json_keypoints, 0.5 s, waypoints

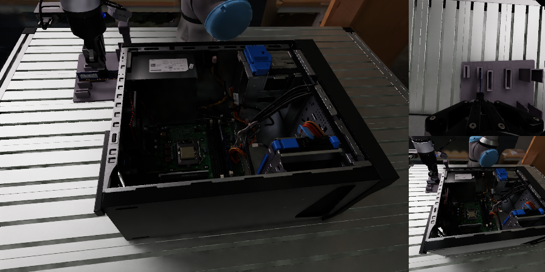R 218 -280 57, 0 1 -100, -100 -3 0, 2. Camera 774 -113 483, -60 13 -79, 13 99 6
{"arm": {"points": [217.7, -281.1, 177.3, 228.8, -280.1, 57.3, 206.6, -280.8, 57.3]}}

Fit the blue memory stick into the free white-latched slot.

{"arm": {"points": [228.0, -270.5, 330.5, 238.2, -271.5, 210.5, 218.2, -268.9, 210.5]}}
